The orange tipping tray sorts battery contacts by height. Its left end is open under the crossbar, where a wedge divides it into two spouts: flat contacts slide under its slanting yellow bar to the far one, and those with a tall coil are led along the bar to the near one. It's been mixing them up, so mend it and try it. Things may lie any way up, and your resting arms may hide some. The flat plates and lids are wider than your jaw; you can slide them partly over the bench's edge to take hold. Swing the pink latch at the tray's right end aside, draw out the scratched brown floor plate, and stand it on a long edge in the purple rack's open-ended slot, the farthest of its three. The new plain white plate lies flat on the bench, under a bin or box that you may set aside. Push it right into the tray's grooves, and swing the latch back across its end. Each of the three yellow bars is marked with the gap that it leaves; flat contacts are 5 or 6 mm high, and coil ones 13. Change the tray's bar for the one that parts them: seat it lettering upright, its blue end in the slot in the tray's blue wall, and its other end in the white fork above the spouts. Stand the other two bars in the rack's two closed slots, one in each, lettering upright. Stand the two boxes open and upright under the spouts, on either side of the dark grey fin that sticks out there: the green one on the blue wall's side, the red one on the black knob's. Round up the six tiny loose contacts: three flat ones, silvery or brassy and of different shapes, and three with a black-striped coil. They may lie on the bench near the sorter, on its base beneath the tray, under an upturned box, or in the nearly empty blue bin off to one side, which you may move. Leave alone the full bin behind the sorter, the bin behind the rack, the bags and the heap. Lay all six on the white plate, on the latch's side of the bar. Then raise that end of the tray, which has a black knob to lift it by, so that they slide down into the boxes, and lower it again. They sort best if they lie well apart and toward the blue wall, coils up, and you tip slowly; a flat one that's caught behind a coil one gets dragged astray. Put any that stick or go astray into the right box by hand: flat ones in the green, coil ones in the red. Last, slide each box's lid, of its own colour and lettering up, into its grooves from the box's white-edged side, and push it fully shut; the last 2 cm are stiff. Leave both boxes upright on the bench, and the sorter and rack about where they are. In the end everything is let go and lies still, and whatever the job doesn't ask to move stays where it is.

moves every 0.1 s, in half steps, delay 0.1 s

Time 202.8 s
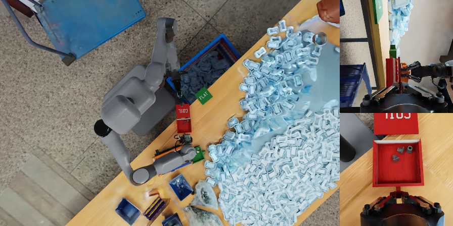C592 R526999195498597526600500505009e451890144 L521993242519500402502400501004e492922369

L501504502
L501504502
L501504502
L501504502
L501504502
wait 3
L503502494
L504502486
L503500485
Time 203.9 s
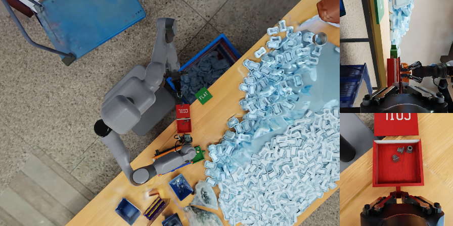C592 R526999195498597526600500505009e451890144 L521994241519500402502400500004e491923369

L502498483e472518500
L500500488e465520500
L503500494
L503502498
L502506499
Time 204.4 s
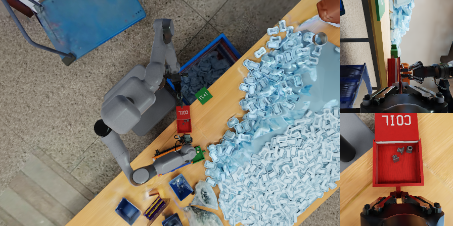C592 R526999195498597526600500505009e451890144 L521995239519500402502400500004e487927369

L500504493e474516499
L502502487e467518499
L503500485
L502500483
L501500474
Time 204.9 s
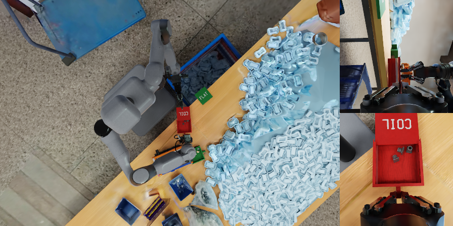C592 R526999195498597526600500505009e451890144 L522995236519500402502400501004e483930368

L502500464e474532492
L502500457e465542488
L505500453
L504500456
L502500460
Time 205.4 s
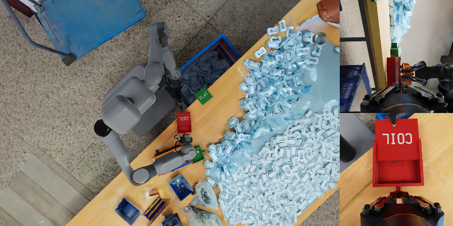C592 R526999195498597526600500505009e451890144 L522995227519500402502400501004e479938366

L501500478500500500514e475524489
L500500493500500500509e474514495
L503500501500500500507
hold
hold
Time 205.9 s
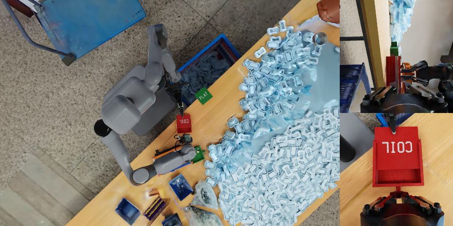C592 R526999195498597526600500505009e451890144 L522995223519500402502400501013e477942364

hold
L503500512502508499500
L504500526502516499500
L506500534500518500500e526480508
L506504534501518502500e525482506
L506504522502508499487
